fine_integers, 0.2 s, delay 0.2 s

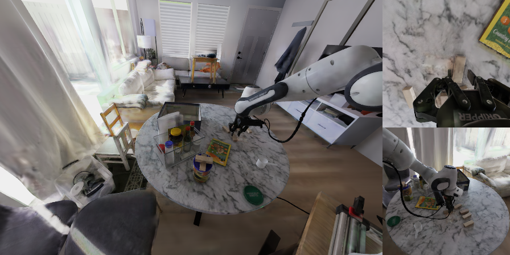R 655 -235 35, 0 1 -100, 60 80 1, 46. Camera 351 457 577, 60 -53 -60, -63 -78 6
65504,-23478,3526,-9838,-29764,-186,4594

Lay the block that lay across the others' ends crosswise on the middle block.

65706,-23282,1356,-10787,-29471,85,4592
